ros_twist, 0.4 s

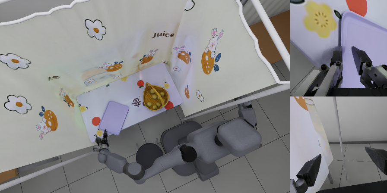R 418 -328 233, 93 26 -26, 27 -96 0, 88. L 396 775 22, 69 -7 -72, 59 -53 61, 21. Camera 233 404 1470, 22 -8 -97, -40 -92 -1

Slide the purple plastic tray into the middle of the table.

right_twist: {linear: {x: 0.000, y: 0.000, z: 0.000}, angular: {x: 0.00, y: 0.00, z: 0.00}}
right_gripper: {position: 0.088}
left_twist: {linear: {x: 0.018, y: -0.016, z: -0.011}, angular: {x: 0.00, y: 0.00, z: 0.00}}
left_gripper: {position: 0.020}
